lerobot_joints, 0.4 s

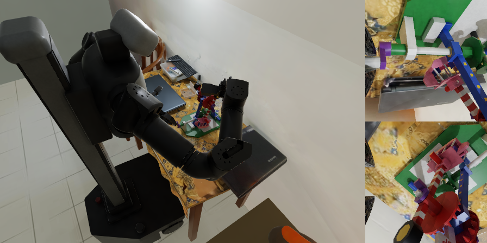R joints -61 -57 60 -115 14 0 72, 473 -124 215, 26 37 -89, 56 69 45, 37. L joints 37 39 -18 -134 86 18 12, 248 10 77, 54 -72 -44, 3 -50 86, 15. Camera -62 -707 959, 30 60 -74, 89 -45 0
{"right_j1.pos": -61.0, "right_j2.pos": -57.0, "right_j3.pos": 60.0, "right_j4.pos": -115.3, "right_j5.pos": 13.8, "right_j6.pos": 0.4, "right_j7.pos": 71.8, "right_grip.pos": 40, "left_j1.pos": 37.2, "left_j2.pos": 38.6, "left_j3.pos": -18.0, "left_j4.pos": -133.5, "left_j5.pos": 85.8, "left_j6.pos": 18.5, "left_j7.pos": 11.8, "left_grip.pos": 16}

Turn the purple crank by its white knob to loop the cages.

{"right_j1.pos": -61.0, "right_j2.pos": -57.0, "right_j3.pos": 60.0, "right_j4.pos": -115.3, "right_j5.pos": 13.8, "right_j6.pos": 0.4, "right_j7.pos": 71.8, "right_grip.pos": 41, "left_j1.pos": 35.8, "left_j2.pos": 37.1, "left_j3.pos": -19.7, "left_j4.pos": -133.2, "left_j5.pos": 84.8, "left_j6.pos": 18.8, "left_j7.pos": 13.0, "left_grip.pos": 13}
